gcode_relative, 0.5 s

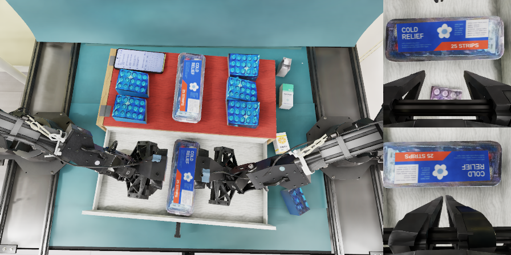R -101 -39 71, 6 51 -86, 99 -11 0, 0. L -94 94 72, -5 -52 -85, -99 11 0, 63. Camera -163 5 806, 28 0 -96, 2 -100 1

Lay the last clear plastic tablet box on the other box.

T1 G91 G1 X-0.2 Y3.0 Z-25.7
T2 G91 G1 X-1.6 Y-2.6 Z-25.5 A0.0 B0.0 C0.2 S63.6
